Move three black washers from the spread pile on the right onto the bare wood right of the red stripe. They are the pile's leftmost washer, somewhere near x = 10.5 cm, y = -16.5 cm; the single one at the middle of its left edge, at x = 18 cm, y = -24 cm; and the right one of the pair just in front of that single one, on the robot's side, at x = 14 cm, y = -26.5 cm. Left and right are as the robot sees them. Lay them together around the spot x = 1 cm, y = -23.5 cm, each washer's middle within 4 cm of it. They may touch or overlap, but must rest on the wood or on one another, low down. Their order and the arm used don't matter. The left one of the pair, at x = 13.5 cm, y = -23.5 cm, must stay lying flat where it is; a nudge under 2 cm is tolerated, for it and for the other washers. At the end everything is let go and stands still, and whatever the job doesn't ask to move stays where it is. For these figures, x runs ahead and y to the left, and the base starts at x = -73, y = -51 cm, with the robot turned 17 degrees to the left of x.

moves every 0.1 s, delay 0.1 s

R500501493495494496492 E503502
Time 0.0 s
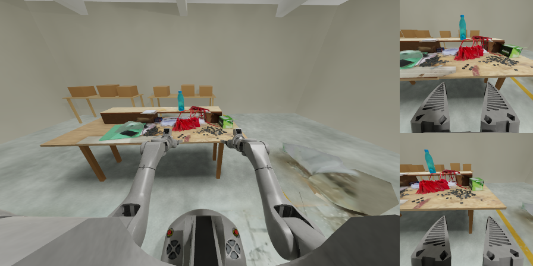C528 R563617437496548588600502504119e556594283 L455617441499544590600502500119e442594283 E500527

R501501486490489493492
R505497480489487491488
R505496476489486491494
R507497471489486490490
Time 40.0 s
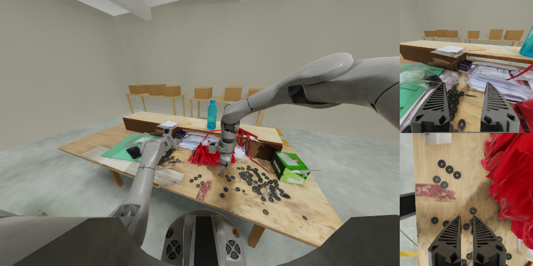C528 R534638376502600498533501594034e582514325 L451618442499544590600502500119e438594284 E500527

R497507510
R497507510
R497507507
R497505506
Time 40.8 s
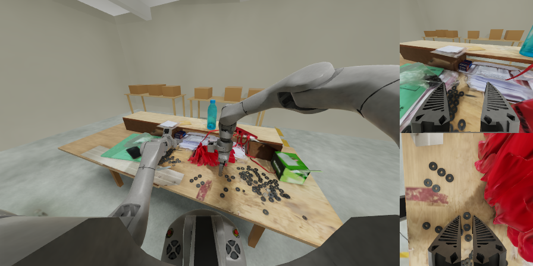C528 R533641382502600499533501594034e578518327 L451618442499544590600502500119e438594284 E500527

R499507500
R499504499
R499503499
R499502499
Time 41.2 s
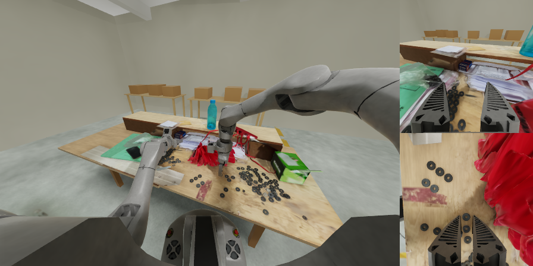C528 R533642382502600498533501594034e577519327 L451618442499544590600502500119e438594284 E500527

R499502499
R499502499
R499502499
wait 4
R500503500
R501505500
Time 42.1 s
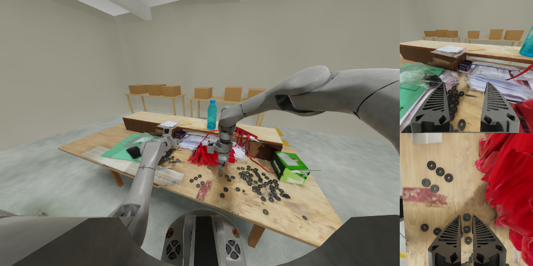C528 R533643382502600498533501594034e577520327 L451618442499544590600502500119e438594284 E500527

R501505500
R501504501
R501502502
R501502502
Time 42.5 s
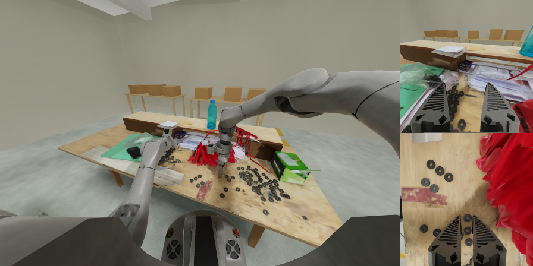C528 R533644382502600498533502594034e577521327 L451618442499544590600502500119e438594284 E500527

R501501502
hold
R501500502
R501500502
R501500502
R501500502
R501500502
R501500502
R501500502
R501500502
R501500502
R501500502
R501500502
R501500502500500499492
R501500502500500499492
R501500500500500499484
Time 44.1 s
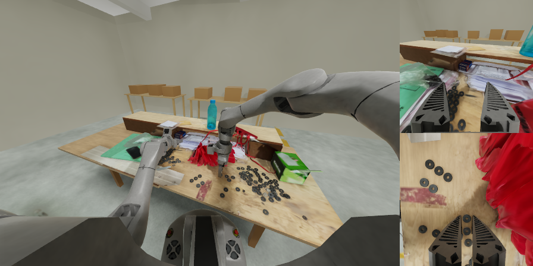C528 R533645382502600498533501594028e577521327 L451618442499544590600502500119e438594284 E500527

R502500499500500499485
R501500499500500500487
R501500500500500500492
R501500500500500500492
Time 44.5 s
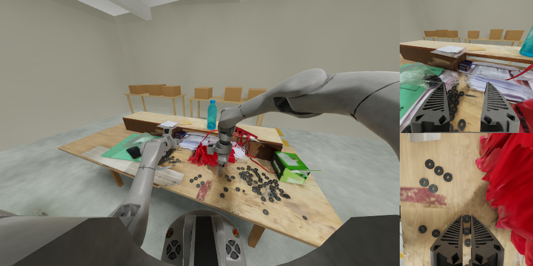C528 R533645382502600498533501595022e576521327 L451618442499544590600502500119e438594284 E500527

R501496500500500500492
R501492500
R500493501
R500495501
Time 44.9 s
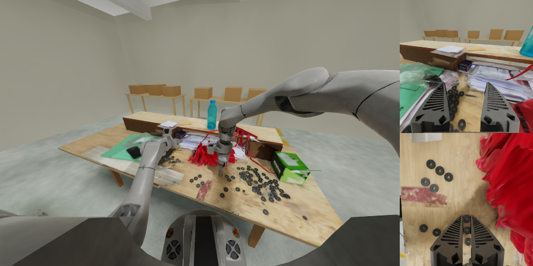C528 R533644382502600498532501595022e577520327 L451618442499544590600502500119e438594284 E500527

R500497500
R500497500
R499498500
R499498501
R499498501
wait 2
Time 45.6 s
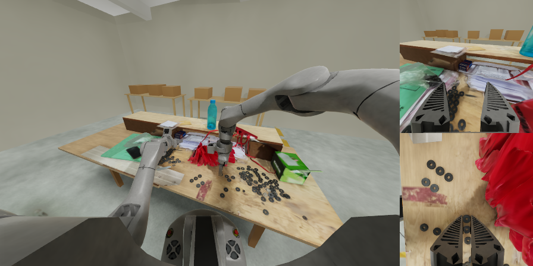C528 R533643382502600498533501595022e577520327 L451618442499544590600502500119e438594284 E500527

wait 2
R498494489
R496488479
R495488471
R496491468
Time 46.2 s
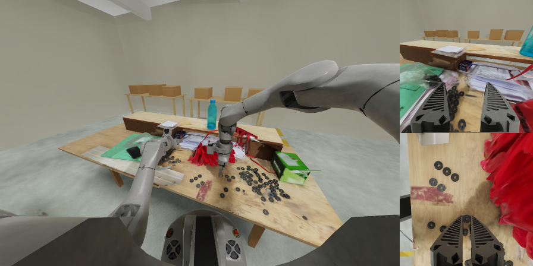C528 R532640376502600498533501594022e579517326 L451618442499544590600502500119e438594284 E500527

R497495476
R498498480
R497500480
R497501480
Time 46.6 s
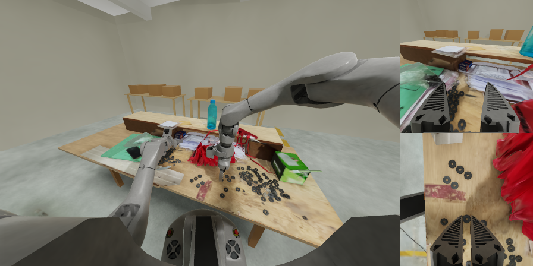C528 R531639366502600498533501594022e584514325 L451618442499544590600502500119e438594284 E500527

R498500490
R498502492
R498504492
R498505491
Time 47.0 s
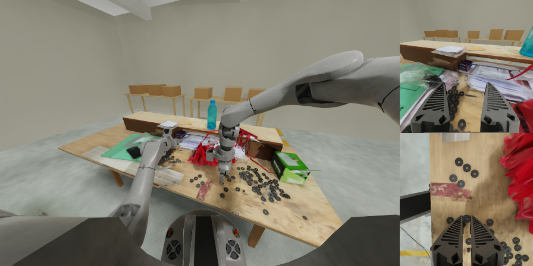C528 R530639361502600498533501594022e586514324 L451618442499544590600502500119e438594284 E500527

R498505491
R497504492
R497505494e497500501
R498507496e496501502
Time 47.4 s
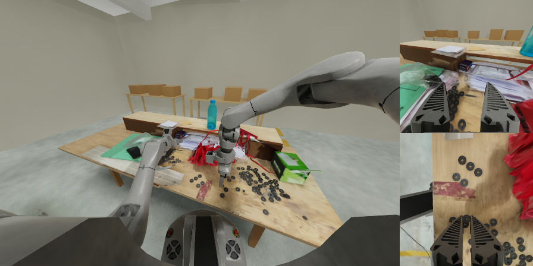C528 R530641358502600498533501594022e586514324 L451618442499544590600502500119e438594284 E500527

R499508498
R498506499
R499505497
R499504497
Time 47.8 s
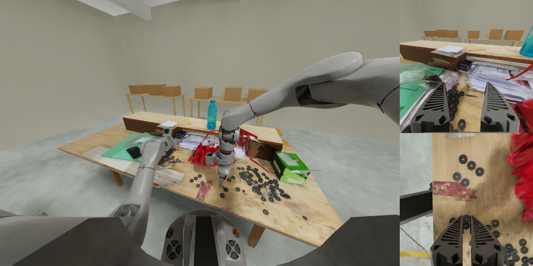C528 R530642358502600498533501594022e586514324 L451618442499544590600502500119e438594284 E500527

R499504498
R500503498
R500503498
R500502499
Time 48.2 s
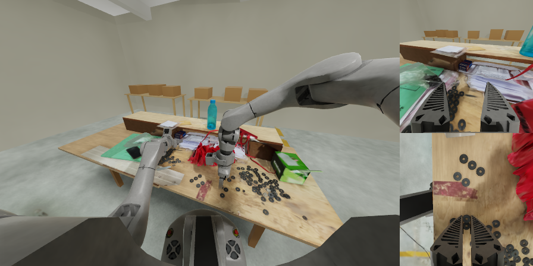C528 R530642358502600498533501595022e586514324 L451618442499544590600502500119e438594284 E500527

hold
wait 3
R500502500
R500504500
R500504500
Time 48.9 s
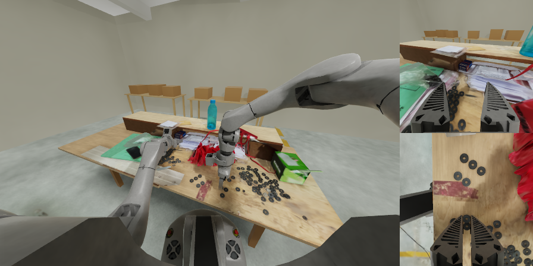C528 R530643357502600498533501595022e586515324 L451618442499544590600502500119e438594284 E500527

R500502501
R500501502500500499514
R500500502500500499514
R500500501500500499511
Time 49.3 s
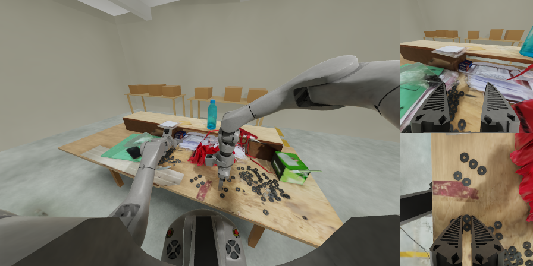C528 R529644357502600498533501595028e585516324 L451618442499544590600502500119e438594284 E500527

hold
hold
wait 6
R500490500500500501510
R500481500500500501510
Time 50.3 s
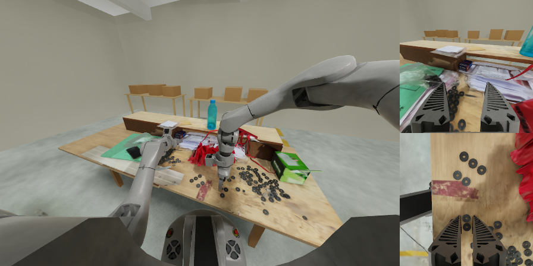C528 R530644357503600498533501594036e585515324 L451618442499544590600502500119e438594284 E500527

R503467496500500500515
R507459493500500500511
R514457486500500500514
R519459480501500500510
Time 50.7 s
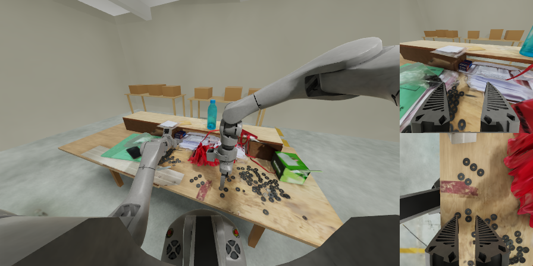C528 R532632354503600497533502594054e589508322 L451618442499544590600502500119e438594284 E500527

R519467481501500500514
R518473484501500500511e519472481
R512486491501500500506e510480488
R501492500
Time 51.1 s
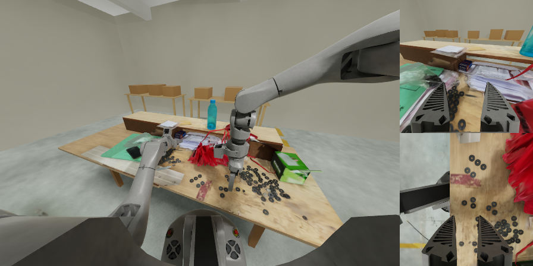C528 R539621346504600497533501595069e596498316 L451618442499544590600502500119e438594284 E500527

R499498501
hold
hold
hold
hold
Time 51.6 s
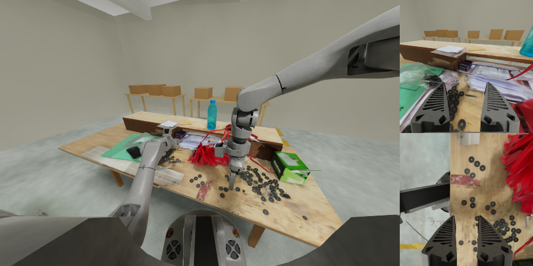C528 R539620347503600498532501595069e597496315 L451618442499544590600502500119e438594284 E500527

hold
hold
hold
hold
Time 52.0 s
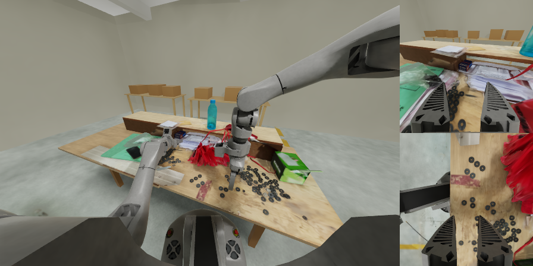C528 R539620347503600498532501595069e597496315 L451618442499544590600502500119e438594284 E500527

hold
hold
hold
hold
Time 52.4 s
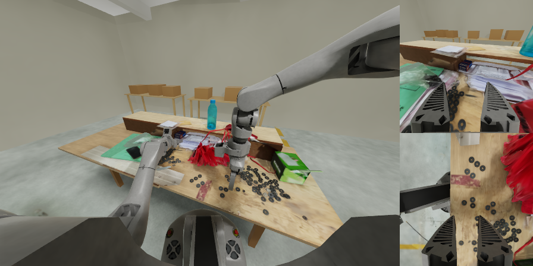C528 R539620346503600498532501595069e597496315 L451618442499544590600502500119e438594284 E500527

hold
hold
hold
hold
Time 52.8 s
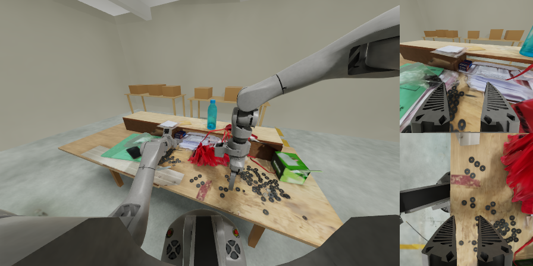C528 R539620346503600498532501595069e597496315 L451618442499544590600502500119e438594284 E500527

done
